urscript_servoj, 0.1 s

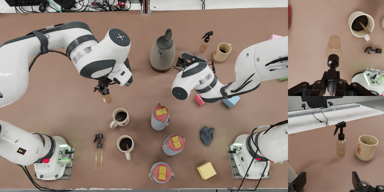R joints 20 9 31 -139 -87 119 144, 458 -250 161, 78 -35 -52, -41 -91 -1, 86. L joints -25 -11 -32 -127 4 98 22, 244 222 281, -6 39 -92, -98 -20 -2, 15. Camera -89 8 1036, 36 2 -93, -1 -100 -2
servoj([0.3477, 0.1634, 0.5384, -2.4306, -1.5213, 2.0756, 2.5058]) # right
rq_move(0) # right
servoj([-0.4391, -0.1975, -0.5513, -2.2227, 0.0763, 1.7028, 0.3832]) # left
rq_move(209) # left

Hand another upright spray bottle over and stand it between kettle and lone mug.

servoj([0.3757, 0.0470, 0.5864, -2.4872, -1.4362, 2.1317, 2.4292]) # right
servoj([-0.4158, -0.1055, -0.5546, -2.0621, 0.0633, 1.5860, 0.2571]) # left
rq_move(254) # left
